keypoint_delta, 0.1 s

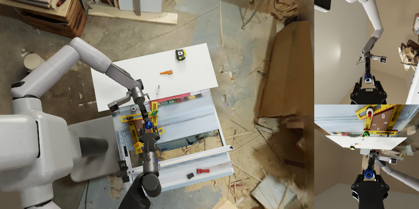R -39 869 71, -8 49 87, -99 6 -12, 32. L -44 876 89, 31 -50 -81, 12 86 -49, 41. Camera 1135, 0 98 19, 100 0 0

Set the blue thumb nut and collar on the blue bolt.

R500500500469502496532498504 L495509512501507497501498501
